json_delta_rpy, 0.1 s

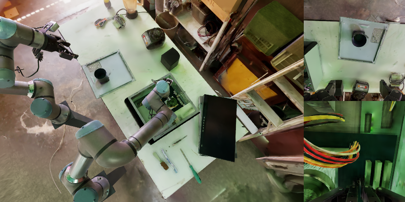R 751 -24 40, 23 5 -97, 0 100 5, 7. L 375 372 440, 49 1 -87, -3 100 -1, 87. Camera 449 -277 1158, 16 23 -96, 83 -56 0

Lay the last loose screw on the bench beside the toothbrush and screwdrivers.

{"right": {"grip": 0.00}, "left": {"grip": 1.00}}
